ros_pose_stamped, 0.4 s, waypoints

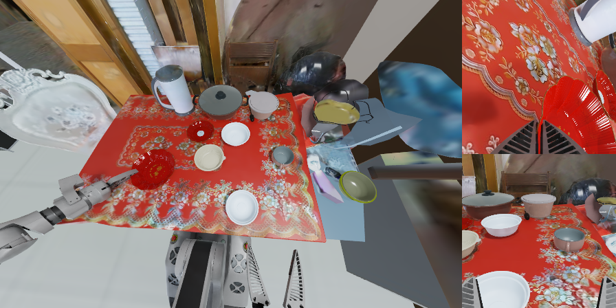R 220 -266 177, 94 -2 -34, -2 -100 1, 119. L 446 336 63, 78 -32 -54, 26 -62 74, 3. Base. Camera 284 -157 632, 46 7 -89, 9 -100 -3
right_pose: {position: {x: 0.2196, y: -0.2658, z: 0.1775}, orientation: {x: 0.818, y: -0.006, z: 0.575, w: 0.009}}
right_gripper: {position: 0.1192}
left_pose: {position: {x: 0.4463, y: 0.3359, z: 0.0628}, orientation: {x: 0.825, y: 0.296, z: 0.356, w: 0.323}}
left_gripper: {position: 0.0029}
base: {forward: 0.0000, left: 0.0000, turn_left: 0.000}

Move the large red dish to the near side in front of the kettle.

right_pose: {position: {x: 0.2195, y: -0.2659, z: 0.1776}, orientation: {x: 0.818, y: -0.006, z: 0.575, w: 0.009}}
left_pose: {position: {x: 0.4443, y: 0.3357, z: 0.0528}, orientation: {x: 0.825, y: 0.296, z: 0.356, w: 0.323}}
left_gripper: {position: 0.0000}
base: {forward: -0.0007, left: 0.0004, turn_left: 0.000}
